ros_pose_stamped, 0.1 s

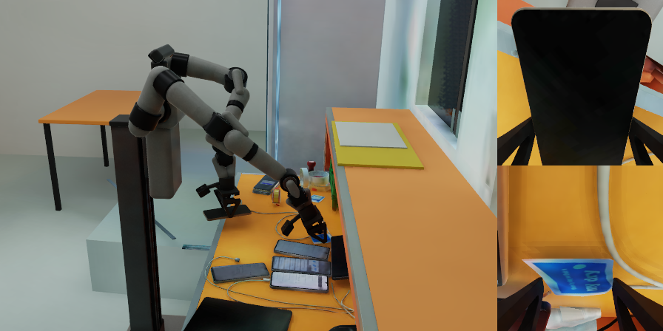R 580 -220 19, 49 10 -87, -18 98 1, 59. L 242 -128 55, 1 1 -100, -41 91 0, 78. Camera 482 -1755 828, -9 93 -34, 100 10 0
right_pose: {position: {x: 0.5799, y: -0.2204, z: 0.0188}, orientation: {x: -0.088, y: 0.962, z: 0.026, w: 0.257}}
right_gripper: {position: 0.0592}
left_pose: {position: {x: 0.2417, y: -0.1285, z: 0.0552}, orientation: {x: -0.212, y: 0.977, z: 0.002, w: 0.003}}
left_gripper: {position: 0.0776}

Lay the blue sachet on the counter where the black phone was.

right_pose: {position: {x: 0.5716, y: -0.2211, z: 0.0284}, orientation: {x: -0.085, y: 0.961, z: 0.024, w: 0.264}}
right_gripper: {position: 0.0567}
left_pose: {position: {x: 0.2419, y: -0.1287, z: 0.0553}, orientation: {x: -0.212, y: 0.977, z: 0.002, w: 0.004}}
left_gripper: {position: 0.0365}
